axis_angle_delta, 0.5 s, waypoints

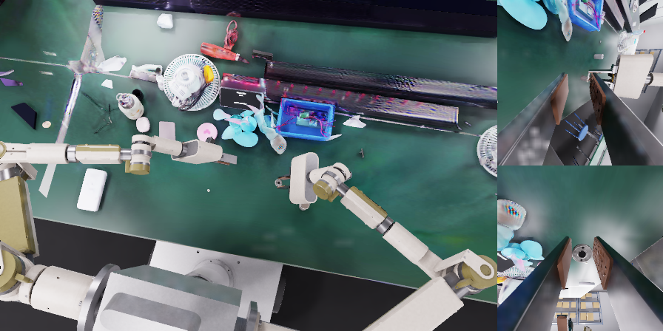R 424 -182 121, -7 44 -90, -99 -17 0, 26. L 439 1 209, 14 -75 -65, 10 -64 76, 27. Camera 205 -121 1420, 19 5 -98, 25 -97 0

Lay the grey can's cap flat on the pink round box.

right position: 2.6 6.2 0.6; rotation: 0.99 0.17 -0.01 11.4; gripper: 2.4
left position: 0.5 -6.3 -4.9; rotation: -0.47 0.66 -0.58 1.0; gripper: 2.6
